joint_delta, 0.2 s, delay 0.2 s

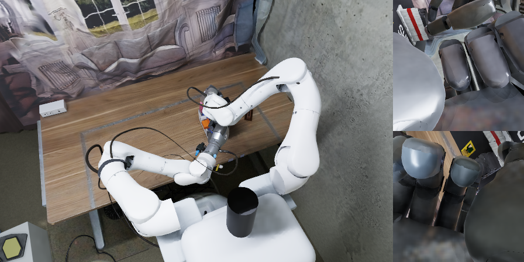R joints 65 -35 -138 -134 -20 -71 56, 522 -200 250, 1 -63 -78, -100 6 -7, 23, tips -48 -148 231, -45 -180 230, -8 -128 156, 13 -124 144, 20 -139 139. L joints -23 23 128 -128 123 38 -66, 423 -144 265, 95 8 -29, 22 -85 48, 93, tips -70 123 226, -70 230 222, -16 144 139, 0 148 130, 17 150 126. Camera -195 170 1238, 52 -19 -83, -34 -94 0

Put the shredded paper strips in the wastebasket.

R506498502499502504503503t500500500i500500500m500500500 L500500500500500500500502t500500500i500499500r500500500l500500500
